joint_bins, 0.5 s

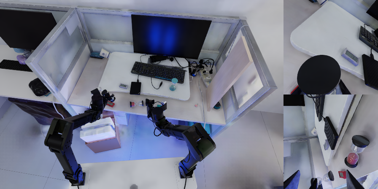R joints 29 91 35 40 11 92, 403 -112 143, 90 31 -32, -30 -11 -95, 64. L joints -19 106 57 27 -11 -35, 500 169 133, 91 -11 -41, 11 -88 47, 35. Camera -103 -49 989, 57 -3 -82, -6 -100 0

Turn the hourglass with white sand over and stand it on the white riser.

128 128 128 128 128 128 184 101 137 136 128 110 79 57
